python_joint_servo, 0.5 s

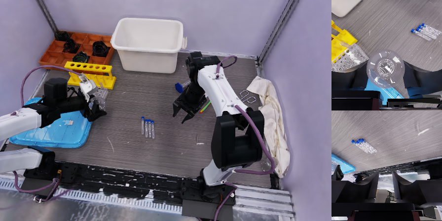R joints 17 89 77 -76 -10 48, 226 -173 161, -1 19 -98, -50 -85 -16, 35. L joints -13 62 23 4 29 21, 273 170 97, 60 -63 -49, -74 -67 -4, 74. Camera -171 -168 828, 53 7 -85, 13 -99 0
right.servo_j([0.288, 1.558, 1.348, -1.327, -0.183, 0.831])
right.gripper.move(0.035)
left.servo_j([-0.225, 1.089, 0.410, 0.077, 0.503, 0.365])
left.gripper.move(0.074)

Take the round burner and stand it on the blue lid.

right.servo_j([0.201, 1.516, 1.302, -1.368, -0.073, 0.514])
right.gripper.move(0.036)
left.servo_j([0.122, 1.048, 0.391, -0.084, 0.724, 0.548])
left.gripper.move(0.034)
